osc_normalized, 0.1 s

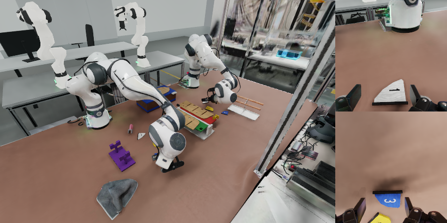R 564 -364 28, -52 14 -84, -25 -97 0, 66. L 318 349 41, -83 24 -50, 30 95 -5, 78. Camera 1050 -716 775, -63 52 -58, 64 77 0

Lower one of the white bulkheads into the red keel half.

[-0.001, 0.000, -0.003, 0.000, 0.000, 0.000, -0.56, 0.000, 0.000, -0.010, -0.006, 0.001, 0.011, -0.83]
